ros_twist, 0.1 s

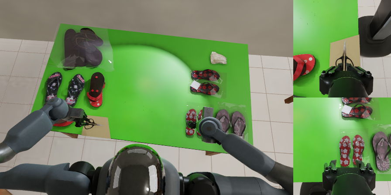R 307 -282 146, 26 -2 -97, -8 -100 0, 65. L 295 328 59, 0 -26 -96, -100 4 -1, 13. Camera 45 -17 1257, 34 1 -94, 7 -100 1

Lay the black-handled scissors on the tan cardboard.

right_twist: {linear: {x: 0.000, y: 0.000, z: 0.000}, angular: {x: 0.00, y: 0.00, z: 0.00}}
right_gripper: {position: 0.065}
left_twist: {linear: {x: 0.017, y: -0.004, z: -0.089}, angular: {x: 0.02, y: -0.05, z: -0.04}}
left_gripper: {position: 0.000}
